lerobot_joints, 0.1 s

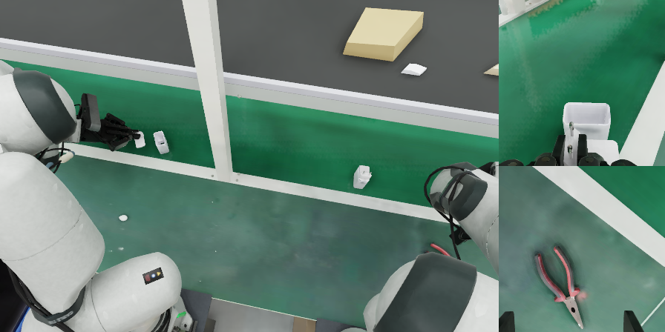R joints -61 -22 35 -160 4 146 -68, 330 -481 174, 0 -19 -98, 59 -79 16, 89. L joints 37 29 9 -119 -61 111 147, 487 484 89, 41 -69 -60, -86 -51 0, 14. Camera 5 15 950, 46 9 -89, 20 -98 0
{"right_j1.pos": -61.5, "right_j2.pos": -22.2, "right_j3.pos": 34.8, "right_j4.pos": -159.5, "right_j5.pos": 4.0, "right_j6.pos": 145.9, "right_j7.pos": -68.1, "right_grip.pos": 99, "left_j1.pos": 36.6, "left_j2.pos": 28.9, "left_j3.pos": 8.6, "left_j4.pos": -119.2, "left_j5.pos": -61.4, "left_j6.pos": 111.4, "left_j7.pos": 146.8, "left_grip.pos": 16}

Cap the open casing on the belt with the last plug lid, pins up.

{"right_j1.pos": -61.5, "right_j2.pos": -22.2, "right_j3.pos": 34.8, "right_j4.pos": -159.5, "right_j5.pos": 4.0, "right_j6.pos": 145.9, "right_j7.pos": -68.1, "right_grip.pos": 99, "left_j1.pos": 36.4, "left_j2.pos": 28.9, "left_j3.pos": 8.6, "left_j4.pos": -119.2, "left_j5.pos": -61.1, "left_j6.pos": 111.6, "left_j7.pos": 146.4, "left_grip.pos": 0}
